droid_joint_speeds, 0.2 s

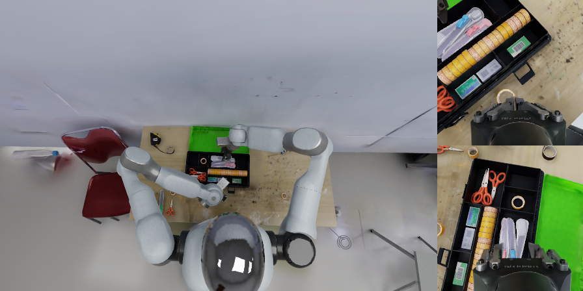R joints -147 -76 77 86 66 -27 -30, 452 10 162, -3 26 -97, 99 12 1, 46. L joints -8 -60 92 -123 -122 17 -59, 257 9 109, 18 -18 -97, -67 -74 1, 4. Camera 34 32 1465, 35 0 -94, 1 -100 0

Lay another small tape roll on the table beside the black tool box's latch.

[0.00, 0.00, 0.00, 0.00, 0.00, 0.00, 0.00, 0.54, 0.41, -0.09, 0.09, 0.41, 0.44, -0.05, 0.20, 1.00]
